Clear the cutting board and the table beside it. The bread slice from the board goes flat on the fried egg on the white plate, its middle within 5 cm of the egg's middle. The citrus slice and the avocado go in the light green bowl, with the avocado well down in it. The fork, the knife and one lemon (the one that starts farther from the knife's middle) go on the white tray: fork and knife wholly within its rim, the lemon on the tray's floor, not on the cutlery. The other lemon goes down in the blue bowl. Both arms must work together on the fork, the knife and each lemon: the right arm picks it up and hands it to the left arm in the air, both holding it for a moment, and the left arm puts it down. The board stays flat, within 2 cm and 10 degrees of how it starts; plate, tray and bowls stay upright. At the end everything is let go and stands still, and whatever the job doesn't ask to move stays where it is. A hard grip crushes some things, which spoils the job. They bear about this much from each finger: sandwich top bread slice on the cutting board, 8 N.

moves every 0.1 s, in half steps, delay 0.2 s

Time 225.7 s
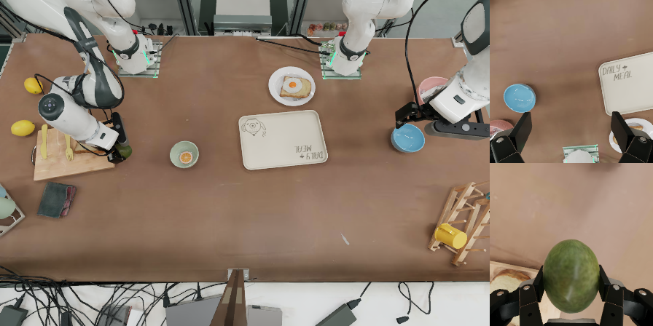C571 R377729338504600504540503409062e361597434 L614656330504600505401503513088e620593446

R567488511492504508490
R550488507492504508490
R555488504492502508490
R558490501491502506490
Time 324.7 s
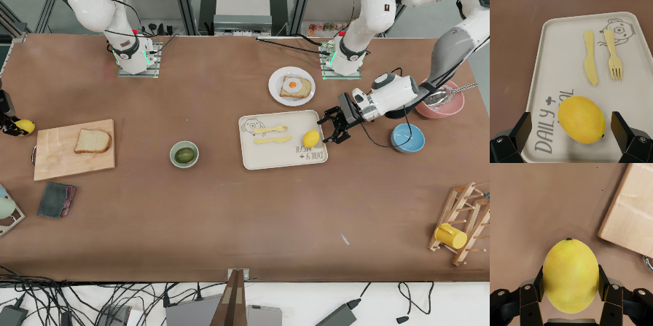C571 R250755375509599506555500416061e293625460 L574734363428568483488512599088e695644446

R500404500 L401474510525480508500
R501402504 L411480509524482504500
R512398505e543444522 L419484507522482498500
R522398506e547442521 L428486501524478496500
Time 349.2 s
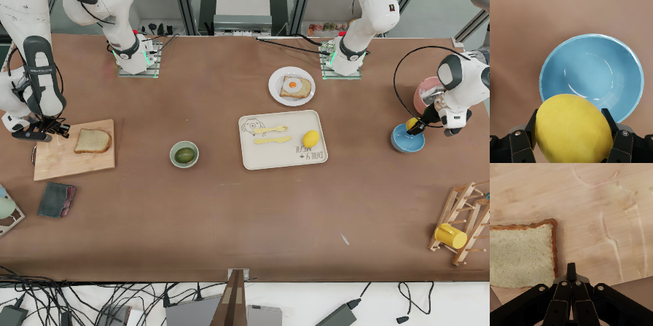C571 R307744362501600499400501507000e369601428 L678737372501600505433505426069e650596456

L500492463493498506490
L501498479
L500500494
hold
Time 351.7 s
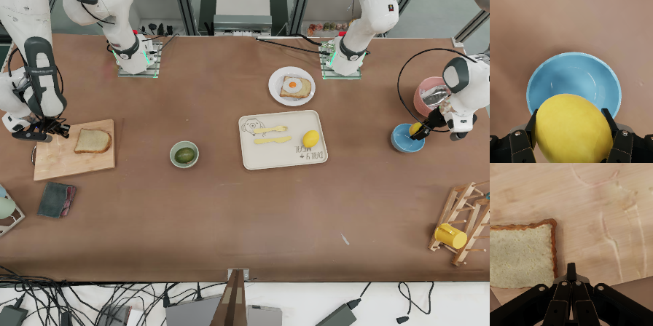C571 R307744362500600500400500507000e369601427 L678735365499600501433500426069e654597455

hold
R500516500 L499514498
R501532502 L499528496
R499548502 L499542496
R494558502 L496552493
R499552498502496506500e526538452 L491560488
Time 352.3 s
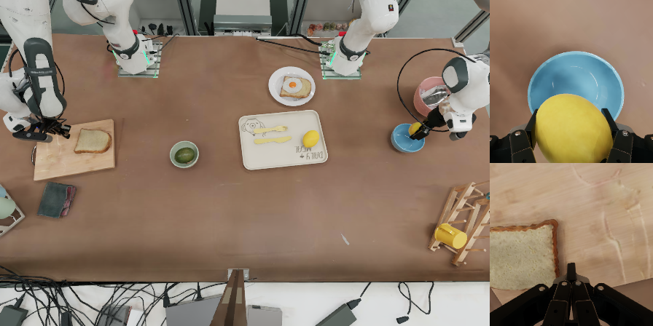C571 R308745362502600499400502509000e369602426 L679737366500600502434501425068e654597455

R507544494502496506500e533534460 L486566485497504505490
R518528491502496508500 L485570483498504507490
R528516490500496506500 L483572484496502509490
R537508490500496506500 L486562485498502509490
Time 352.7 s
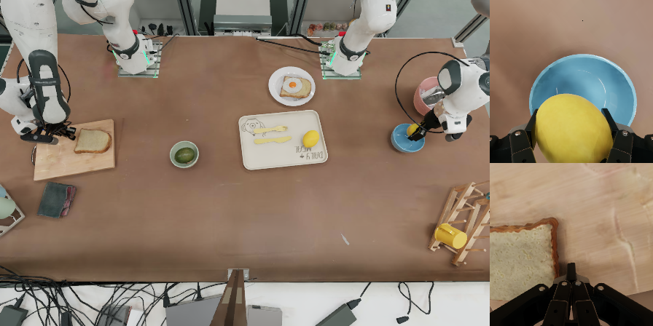C571 R309752363503600500400503509000e371606422 L680742367503600502434503425068e656599453

R541502491 L488554485498502509490
R542502495 L489540482498502507490
R543502499 L493530481498502507490
R542502503 L493524481
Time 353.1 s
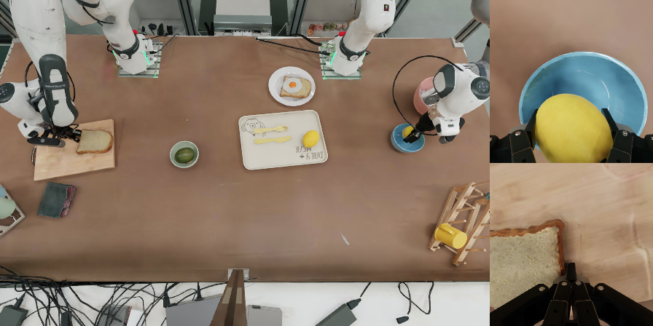C571 R314753361502600501400502507000e375607421 L679748368501600502434502425068e661602451

R541502506 L495522481
R529500509 L493522481
R520498511 L493522483
R509498512 L491522484499502504515
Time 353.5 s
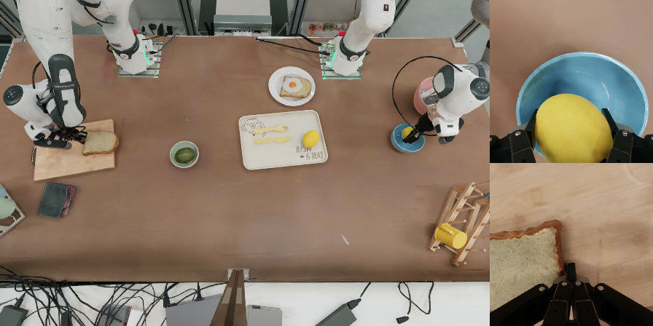C571 R320754360501600501400501507000e377607421 L679748367501600501434502425068e662603451

R506498513 L491518488499502504515
R503496512 L492514494499500504515
R505496511 L495506497501500502510
R506496509
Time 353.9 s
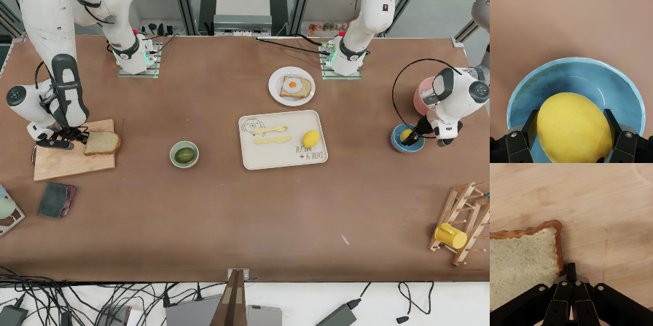C571 R321754360501600501400501507000e378607422 L678751365500600501433500426078e664604450

R508496506 L503494503
R505472503 L503494505
R501450502 L503494505
R502430501 L502476506
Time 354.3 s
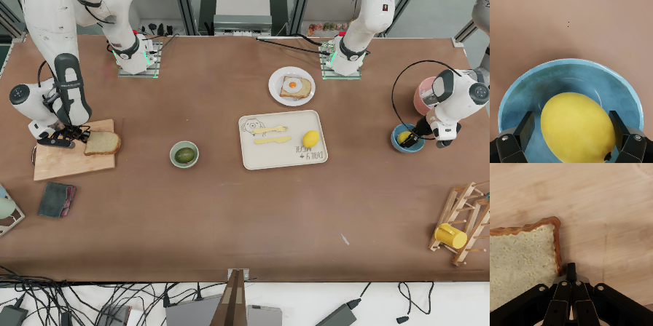C571 R321754361499600500400499508000e379606423 L678752364498600500433499426083e666606449

R511418503e486454570 L502458506
R528432505502496506540e510464570 L502436506
R536446505503496518540 L503418512
R553468506505494534540 L507408519
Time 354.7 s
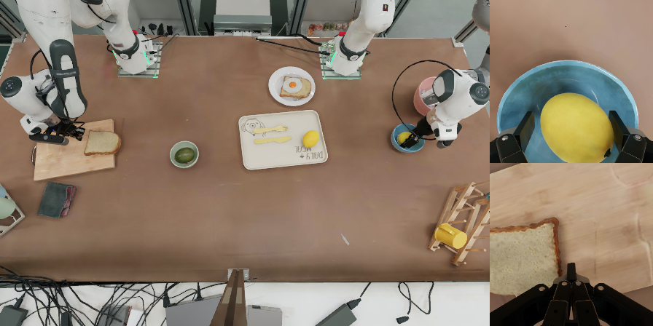C571 R320745360498600499400498509000e379602430 L677750363498600500433498426083e666605450

R561480504507492548531 L509406525
R559486503505492559519 L507408527505502497500e381440521
R546486500506492571507 L504414530505502497500e369444512
R531480498506492577500 L504418532505502495500
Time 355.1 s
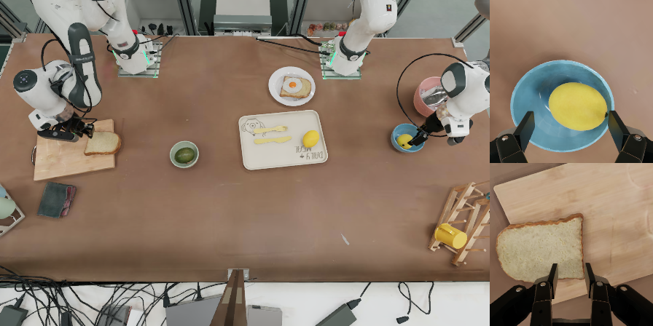C571 R333740361490599498401490508040e386600440 L677738361497600498434497425083e659600454

R521476494505492581500 L504420532506502492500
R519472495505494581500 L507446535506502492500
R523472494505494581500 L510472537508502490500
R530472488505496579500 L509494535508502492500
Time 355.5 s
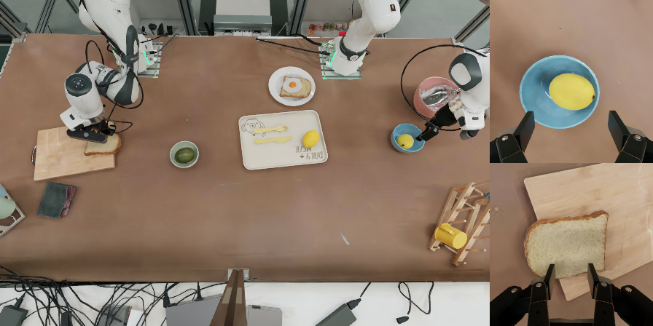C571 R346739362465594498406465504044e409610450 L677726361495600497434495425083e645594456

R535470484505496579500 L504502530505502497500
R537472482504496578500 L502504524
R537474482504494578500 L501504520
R524482481503496574500 L505502517
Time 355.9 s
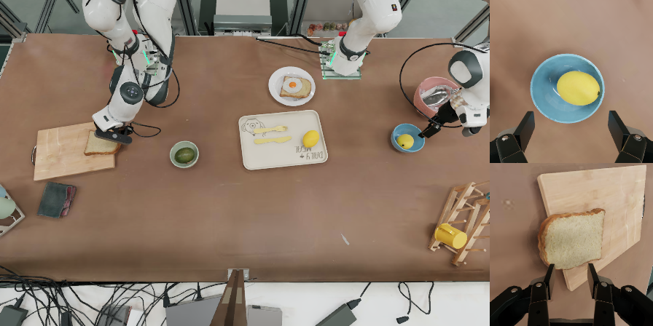C571 R357737363439579499421439501044e428627462 L678723363499600499433499425083e636592454

R514488482502496570500 L503500512
R499506482502498555500 L502498506
R491516482503500541500
R483520484502500531500
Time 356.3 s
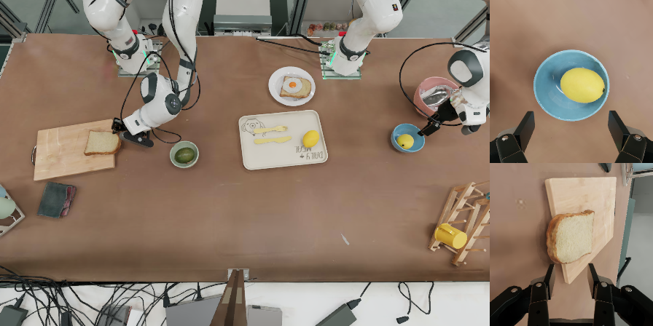C571 R366737362420560497440420499044e437644470 L678724365498600500433499426083e634592454

R477520485504502522500
R474520486505502517500
R472518489504504515500
R473520491504504514500
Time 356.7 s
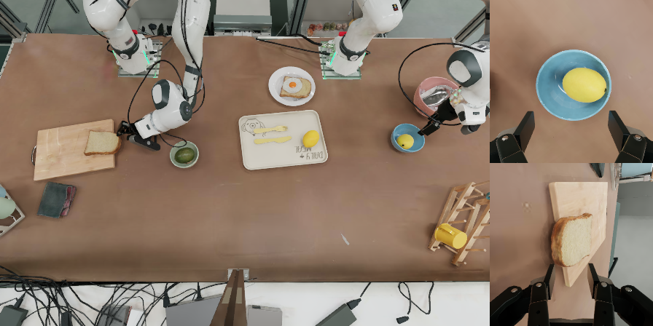C571 R368741361415552495448415499044e440653471 L678723365500600501433501426083e632592454

R475520490504502514500
R475522490504502514500
R475520490502502514500
R474516488502502514500
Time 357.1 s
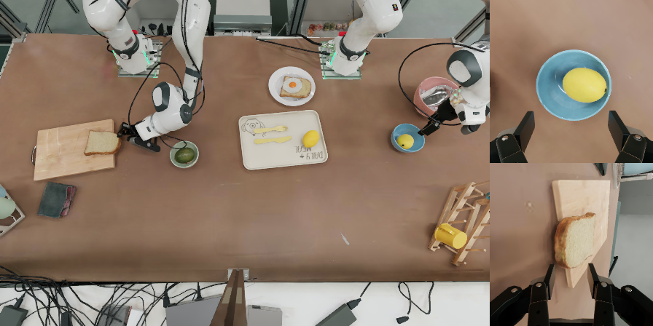C571 R367743361415552497448415499044e440654470 L678723365500600501433501426083e632592454

R476510488502500514500
R476508488501500512500
R476506488501500512500
R476506488501500512500
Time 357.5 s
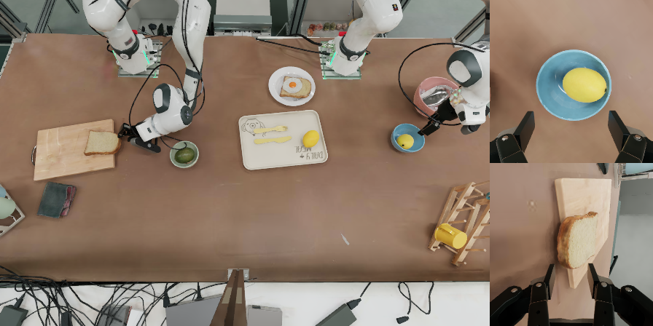C571 R367744362414552497448414499044e440655469 L678723365500600501433501426083e632592454

R478506489503500512500 L497500497
R483504490503500510500 L497500497
R490500494502500508500 L497500497
R498496499 L497500497
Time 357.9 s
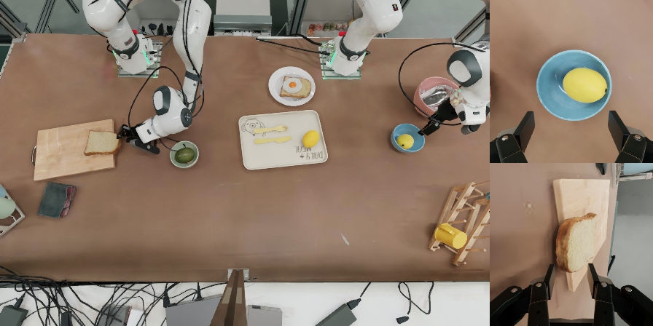C571 R365746361413549497451413499044e441658468 L678723365500600501433501426083e632592454

R503494503 L497500497
R506494507 L497500497
R506494507 L497500497
R504494507 L497500497
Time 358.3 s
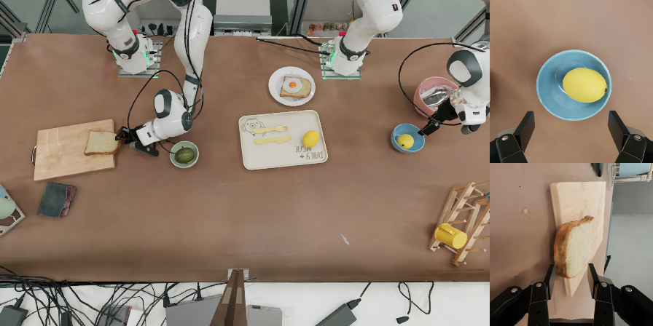C571 R363746359411546497454411498044e441662467 L678723365500600501433500426083e632592454

R503494505
R503494505
R503496505
R504498507
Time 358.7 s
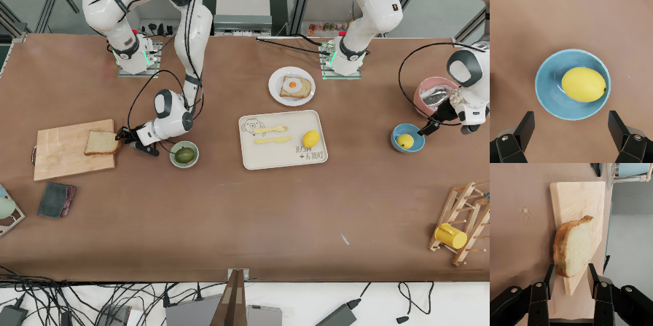C571 R363746359411546497455411498044e441661467 L678723365499600501433500426083e633592454

R502498506
R500500506
R497500505
R495500503
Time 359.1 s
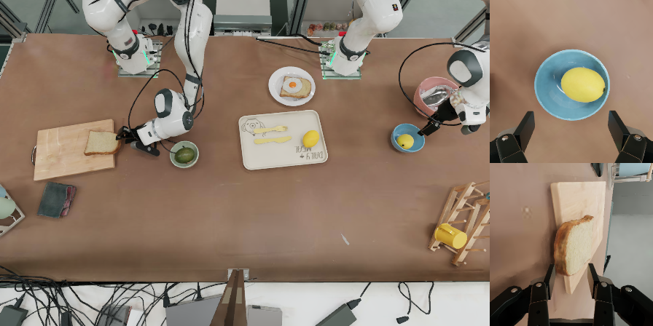C571 R364745359411546498454411498044e441660467 L678723365499600500433499426083e633592454

R495500503
R496500501
hold
hold
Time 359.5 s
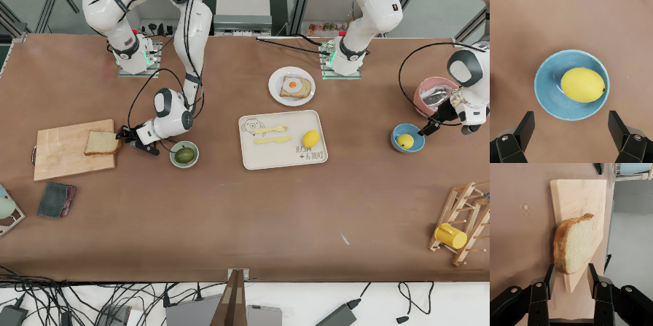C571 R364745360412547498453412498044e441660467 L678723365499600500433499426083e633592454

hold
hold
hold
hold
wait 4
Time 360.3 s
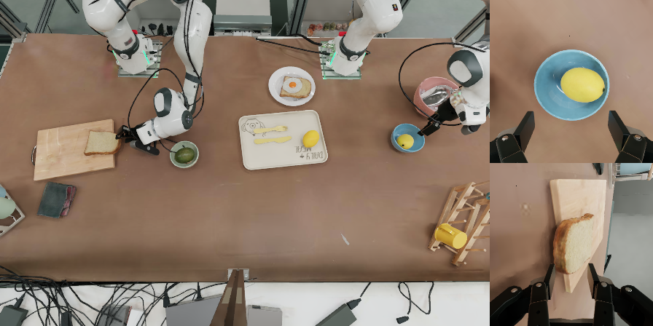C571 R364745360412547498453412498044e441660467 L678723365499600500433499426083e633592454

R493514498500498500500
R489528497500496500500
R483538498500494500500
R481548499
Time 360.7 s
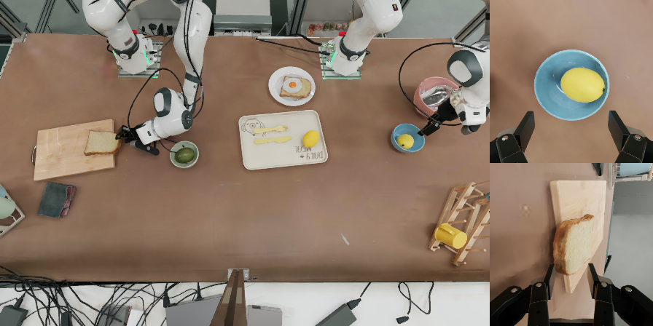C571 R364745360412547497453412498044e441660467 L678723365499600500433499426083e633592454

R481540499
R484530496
R486522493
R487518491
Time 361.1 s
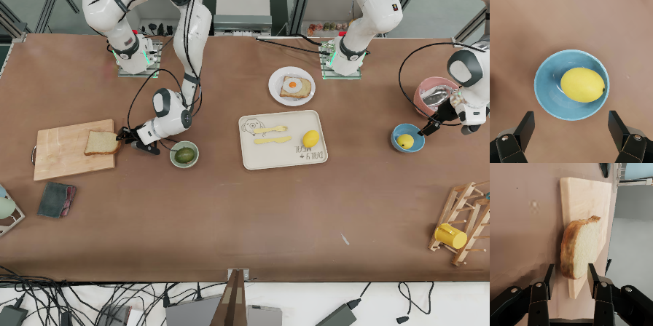C571 R362750361412547495453412495044e441660467 L678723365499600500433499426083e633592454

R488520493
R488520493
R490520494
R492518494
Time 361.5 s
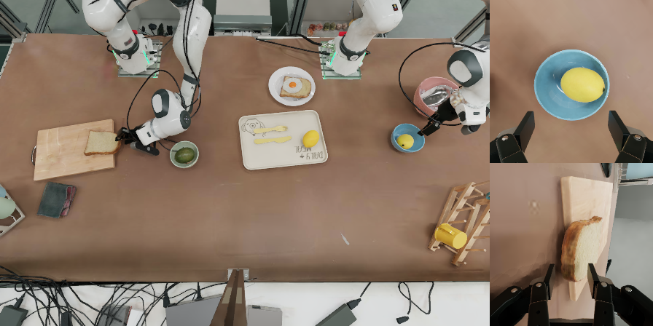C571 R361751361412547495453412495044e441660466 L678723365499600500433499426083e633592454

R486516493
R480516493
R473516493
R469516492
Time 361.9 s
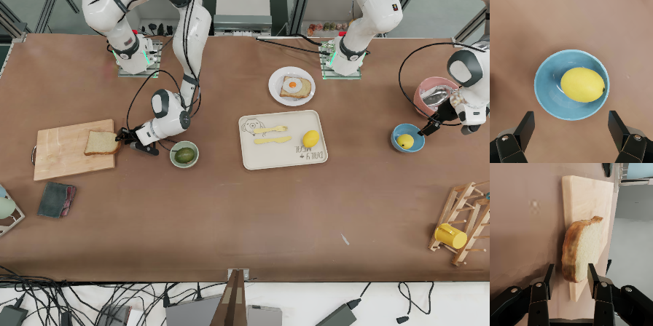C571 R361751361412547495453412495044e441661466 L678723365499600500433499426083e633592454

R469516492
R469514492
R469514492
R471514491
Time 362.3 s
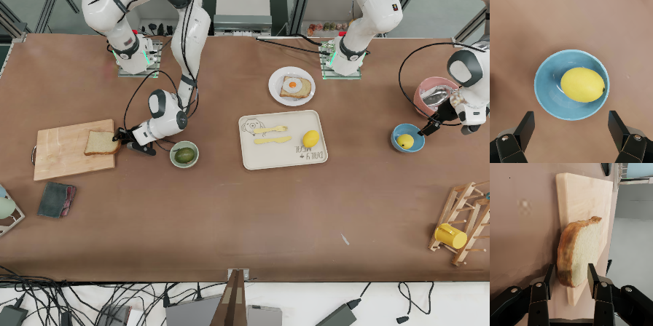C571 R357751360412547495453412495044e441661465 L678723365499600500433499426083e633592454

R471514491
R469514492
R469514492
R469514492
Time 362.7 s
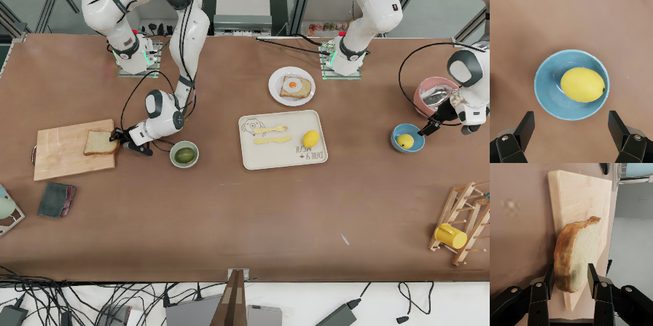C571 R354751360412547495453412496044e441661463 L678723365499600500433499426083e633592454

R476516494
R482516494
R486508493499500502500
R488498493498500507500
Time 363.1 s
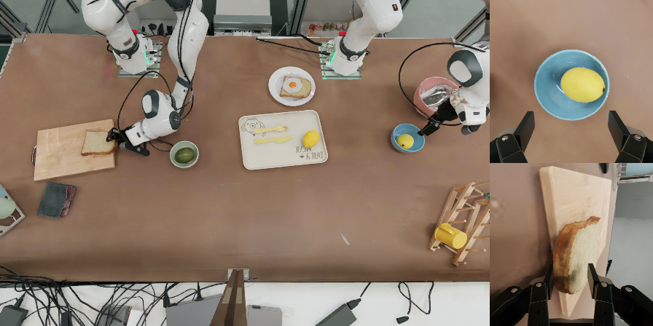C571 R351751360412547495453412496044e441661462 L678723365499600500433499426083e633592454

R485490491499500511500
R485484491497500513500
R485478491498500517500
R488472493497500519500
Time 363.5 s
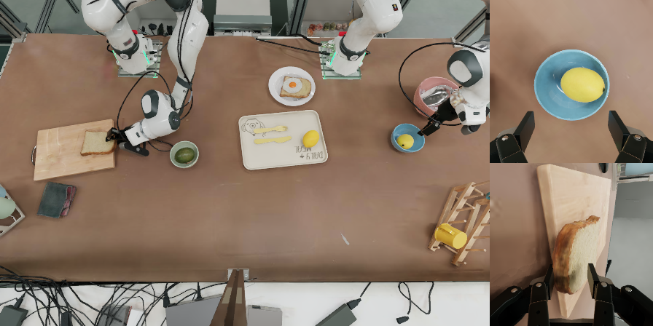C571 R350751360412547495454411496044e441661462 L678723365499600500433499426083e633592454

R490464492497500528500
R492460492497500534500
R495462491495500535476e504556515
R496468486492500533476e502552508
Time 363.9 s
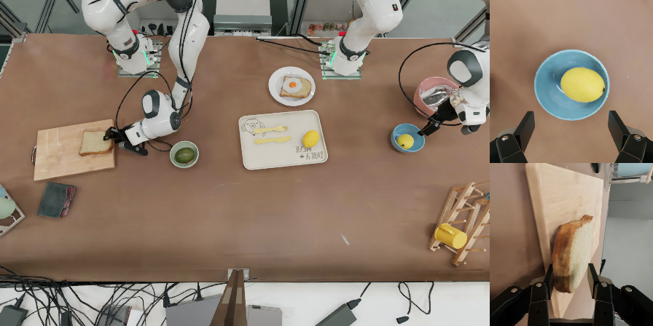C571 R349748361409541495459409495044e441664464 L678723365499600500433499426083e633592454

R498480486492502525476
R499492490494502516491
R499498490495502512500
R498502492496502509500
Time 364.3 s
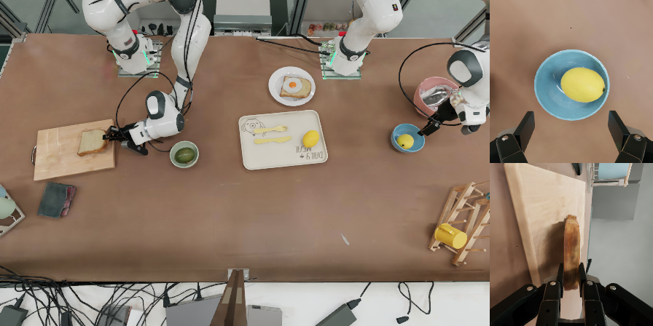C571 R348743360405530493470405496020e441667466 L678723365499600500433499426083e633592454

R498502492496504509493
R500502492496504507493
R500502492496502507494
R498504492
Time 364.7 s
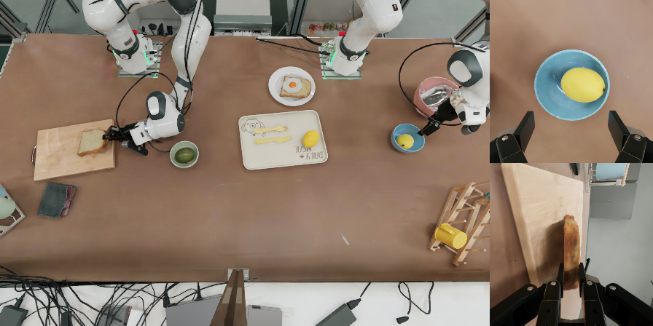C571 R348743360404529494472404496016e442668466 L678723365499600500433500426083e633592454

R497504495e499504490
R495502497e499496490
R498496501
R501488502
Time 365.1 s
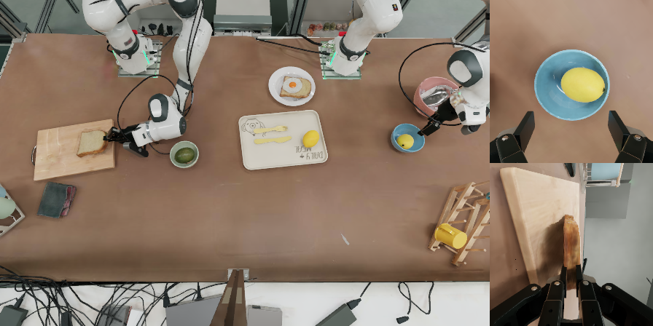C571 R348743359403525493475403498013e442671466 L678723365499600500433500426083e633592454

R503474503
R505462503e499452502
R505448505e498442507
R507440511502502493500
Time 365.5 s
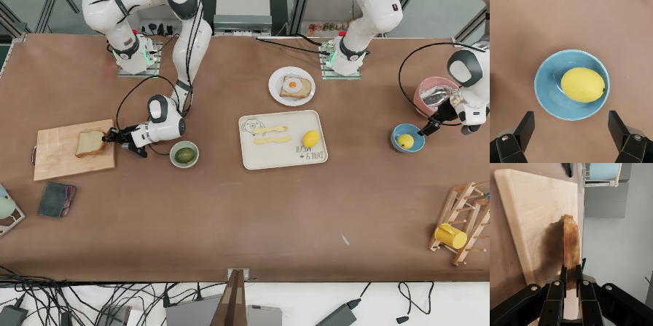C571 R347742358403524493476403498013e441671465 L678723365499600500433500426083e633592454

R509436518502502491500
R508434523504502491500
R505452528506502490500
R504472530508500490500
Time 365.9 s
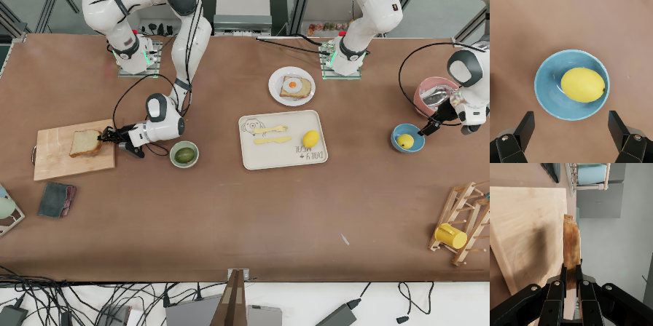C571 R348734355403521493478402500013e441669465 L678723365499600500433500426083e633592454

R500488531508500490500
R499496527508500492500
R498496525508500492500
R498496523508498492500
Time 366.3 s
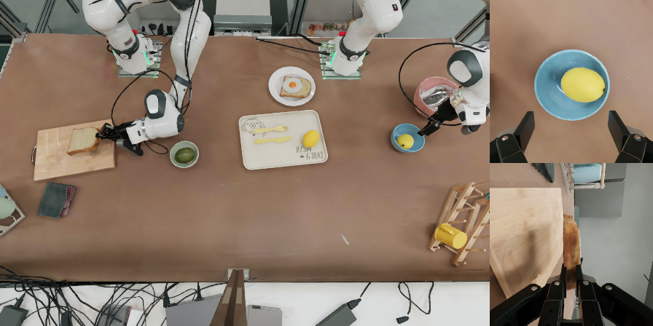C571 R349730356403523494477403501013e441665466 L678723365499600500433500426083e633592454

R501496520506498492500
R502498514504498493500
R503500505
hold
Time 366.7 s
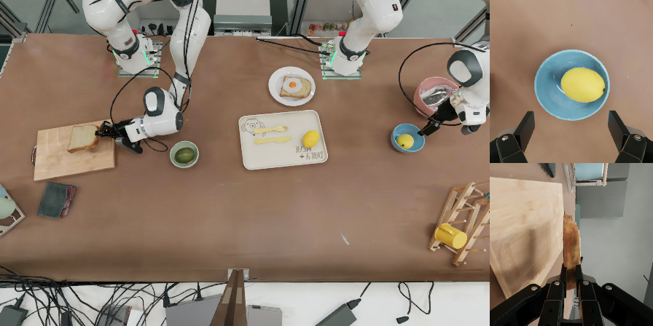C571 R348729359403524495476403498013e441663467 L678723365499600500433500426083e633592454

R498502494
R498500492
R496500493
R496500493
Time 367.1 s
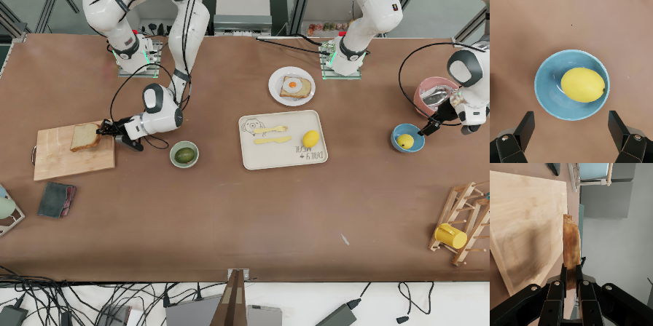C571 R349729360404527494473404497013e441659468 L678723365499600500433500426083e633592454

R496500493
R496500493
R498500492
R498500494
R500500494
R502500493
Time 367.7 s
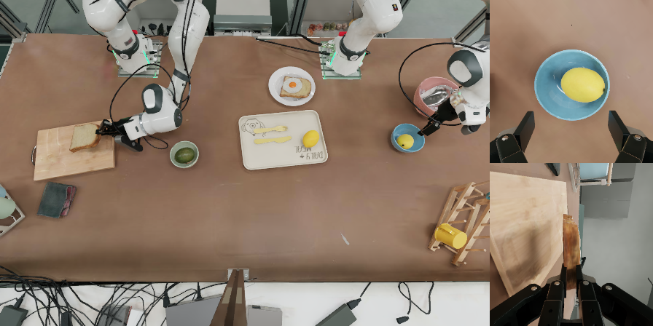C571 R348729360404528494473404497013e441659468 L678723365499600500433500426083e633592454

R503500495
R503500495
hold
hold
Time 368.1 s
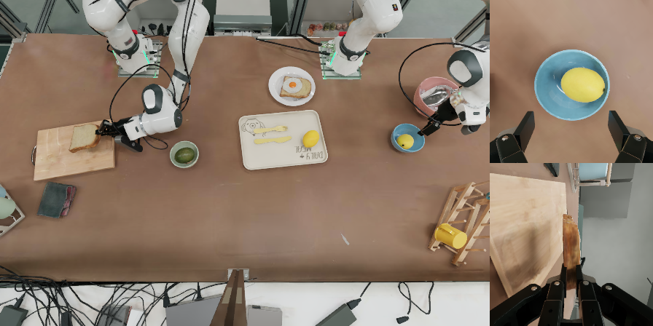C571 R348729359404527494473404497013e441660468 L678723365499600500433500426083e633592454

hold
R501502504
R499502504
R499502504
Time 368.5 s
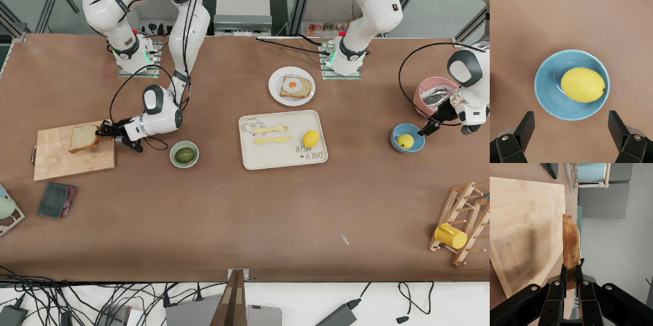C571 R348729359404526493474403497013e441661468 L678723365499600500433500426083e633592454

R501502504
R501488504
R503474505499502496500
R517458508
R531446515500502492500
R549450522502492491500
R564460531504484491500
R578476545504476493500
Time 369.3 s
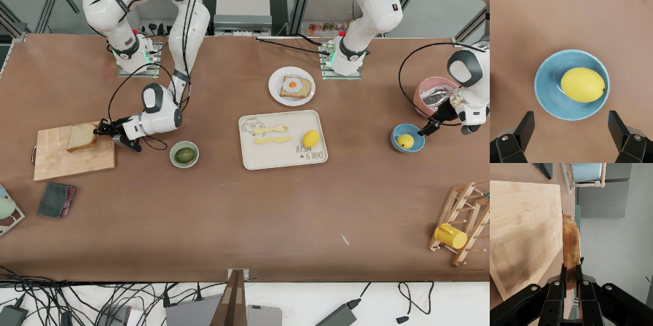C571 R349724358404526494474403499013e441660470 L678723365499600500433500426083e633592454

R583484556504472493500
R564488553505476495500
R563490551503478495500
R562494548503478495500
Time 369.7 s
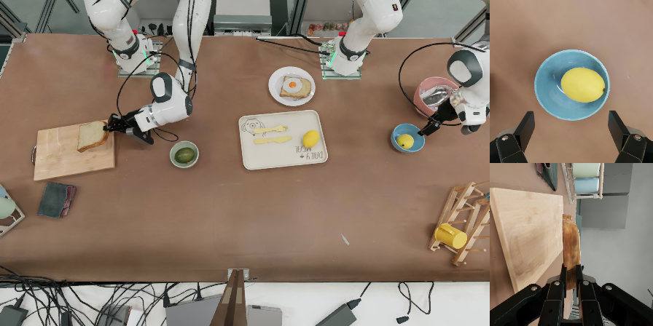C571 R362721361405528483473404495013e439657481 L678723365499600500433500426083e633592454

R561496544502478493500
R568496546502478493500
R573498549502476493500
R571498547502478493500
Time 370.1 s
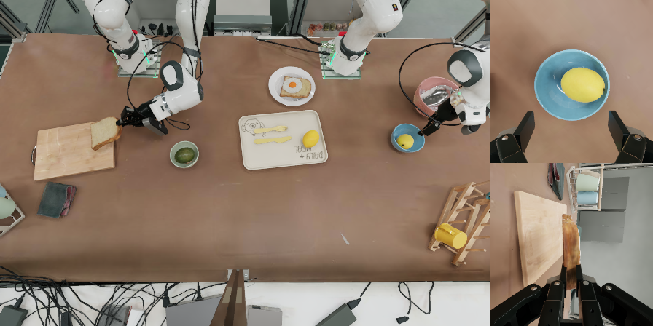C571 R374720365408527472474404491013e436655495 L678723365499600500433500426083e633592454

R572498551502476493500
R572496551502478493500
R567496550502478493500
R567498550502478493500
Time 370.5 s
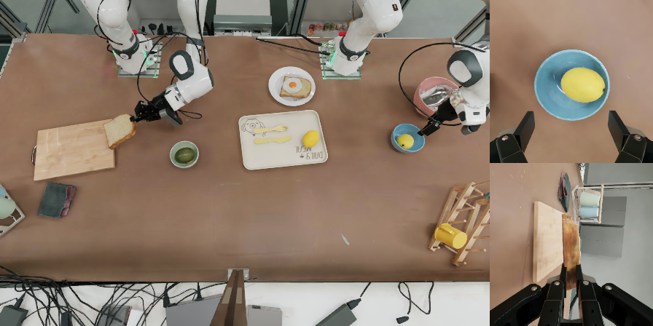C571 R387720370413528460475404487013e431654505 L678723365499600500433500426083e633592454

R569498550502478493500
R564498547502480493500
R567498548503480495500
R571498549503478495500
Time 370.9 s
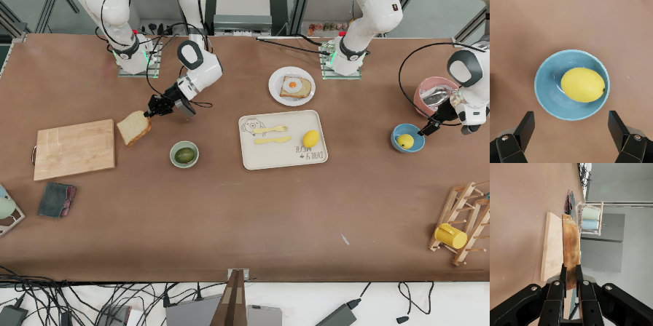C571 R400720375419529450476404483013e425652514 L678723365499600500433500426083e633592454

R570498545503480495500
R576498546502478493500
R581498547502478493500
R576498544502480493500
